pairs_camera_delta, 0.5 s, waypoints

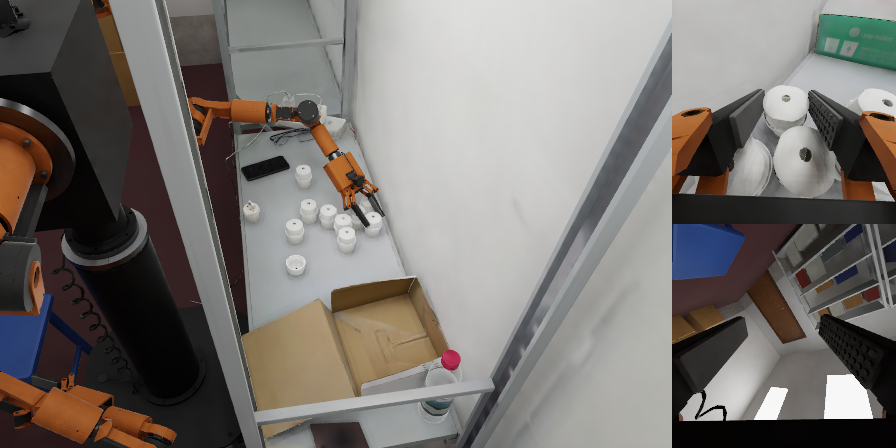R -630 328 959, -96 -17 21, -25 24 -94, 73. L 102 -16 1329, 53 85 -2, -76 46 -46, 46. Camera 1008, 1 -69 -72

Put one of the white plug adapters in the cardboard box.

L: position x=+7 y=-19 z=-57 rotation rx=+0.5 ry=-0.1 rz=-0.4 grip=-16
